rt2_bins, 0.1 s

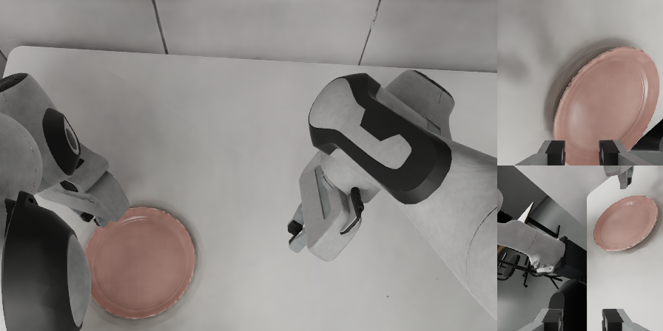R 355 -24 215, -57 54 -62, 75 3 -66, 28. L 397 317 81, -43 -30 -86, -30 -84 44, 25. Camera 149 32 1015, 36 2 -93, 7 -100 0

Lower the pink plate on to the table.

0 128 128 128 128 128 128 153 128 130 127 127 125 128 164
